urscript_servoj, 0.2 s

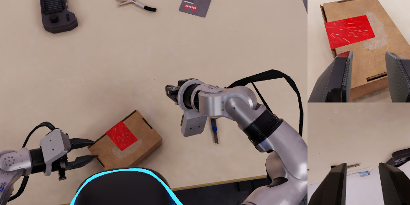R joints -67 -65 42 -1 -56 -46 39, 358 -109 112, 58 32 -75, -20 95 25, 29. L joints -16 69 -11 -20 -47 15 -51, 234 92 99, 21 -88 -43, -97 -23 1, 29. Camera 31 -32 791, 40 -3 -92, -11 -99 -1
servoj([-1.1632, -1.1293, 0.7325, -0.0258, -0.9796, -0.8111, 0.6828]) # right
rq_move(166) # right
servoj([-0.2763, 1.2016, -0.1928, -0.3487, -0.8136, 0.2693, -0.8942]) # left
rq_move(164) # left

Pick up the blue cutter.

servoj([-1.3233, -1.0818, 0.8608, 0.3802, -0.9856, -1.1336, 0.6135]) # right
rq_move(142) # right
rq_move(162) # left
